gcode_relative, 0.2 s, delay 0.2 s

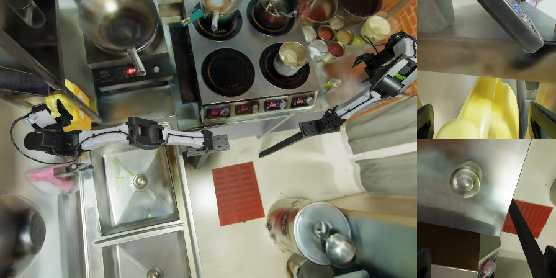R 225 -529 457, 0 1 -100, -97 -23 0, 89. L 201 892 575, 97 22 -10, 22 -97 -1, 76. Camera -201 440 1415, 21 -14 -97, -18 -98 10

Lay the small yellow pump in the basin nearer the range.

T1 G91 G1 X0.0 Y0.0 Z0.0 A0.0 B0.0 C0.0 S89.6
T2 G91 G1 X0.0 Y0.0 Z0.0 A-0.1 B-0.1 C0.1 S76.3
